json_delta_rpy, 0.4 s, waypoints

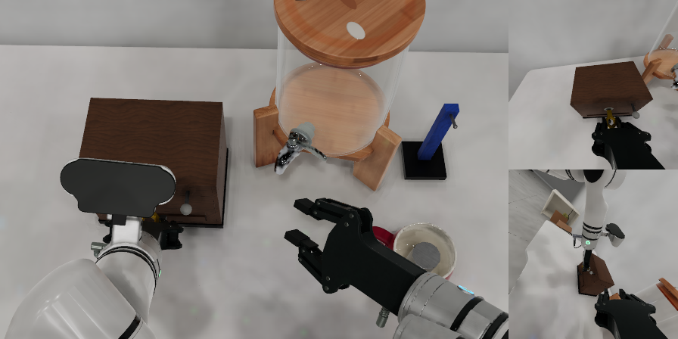R 319 -53 213, 67 64 -38, 66 -27 70, 30. L 370 128 96, 56 5 -82, -9 -99 -12, 26. Camera 111 6 768, 44 -2 -90, -4 -100 0

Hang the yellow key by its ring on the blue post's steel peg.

{"right": {"grip": 0.49}, "left": {"position": {"x": 0.2, "y": 0.0, "z": 0.5}, "rotation": {"roll": 1.3, "pitch": 0.2, "yaw": 0.2}, "grip": 0.00}}
